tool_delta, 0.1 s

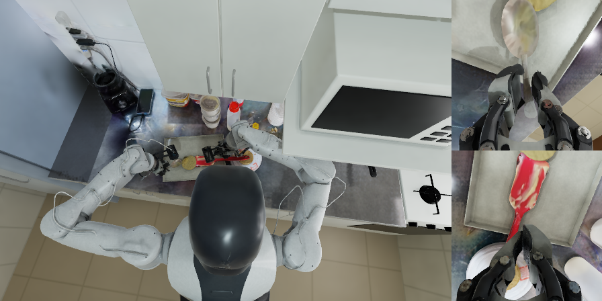R -46 1016 378, -46 89 -1, -34 -16 93, 0. L -312 1073 317, 24 96 11, 47 -1 -88, 10. Camera 1126, -1 93 36, 100 1 0

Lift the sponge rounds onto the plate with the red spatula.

R501500500500500500500 L499499500500499500490
